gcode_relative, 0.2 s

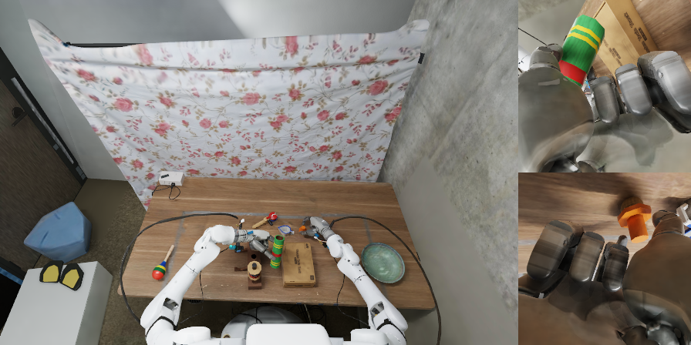R 654 -179 37, 16 48 -86, -94 33 1, 44, tips -62 -136 236, -58 -188 236, -29 -144 135, -8 -146 131, 11 -151 124. L 416 -12 212, -66 -51 -56, 75 -37 -55, 34, tips -68 146 223, -72 195 225, -32 151 125, -12 153 123, 9 160 116. Camera -103 62 1332, 67 0 -75, 0 -100 0

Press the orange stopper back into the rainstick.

T1 G91 G1 X0.7 Y-0.2 Z1.0 A0.0 B0.0 C0.0 S42.5
T2 G91 G1 X0.0 Y0.0 Z0.0 A0.0 B0.0 C0.0 S0.0
